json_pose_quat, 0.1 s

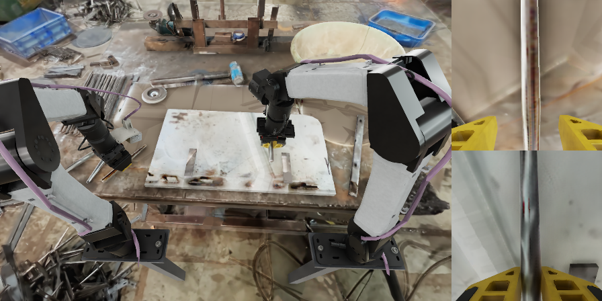R 289 -100 50, 2 1 -100, -4 -100 -1, 14. L 235 373 27, 0 1 -100, -57 -82 -1, 46. Camera -124 8 607, 57 4 -82, 3 -100 -3
{"right": {"position": [0.289, -0.100, 0.050], "rotation": [0.005, -1.000, 0.022, -0.011], "gripper": 0.014}, "left": {"position": [0.235, 0.373, 0.027], "rotation": [0.007, -0.954, 0.301, 0.001], "gripper": 0.046}}

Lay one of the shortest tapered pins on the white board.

{"right": {"position": [0.284, -0.103, 0.036], "rotation": [-0.001, -1.000, 0.021, -0.002], "gripper": 0.000}, "left": {"position": [0.232, 0.370, 0.015], "rotation": [0.002, -0.953, 0.302, -0.001]}}
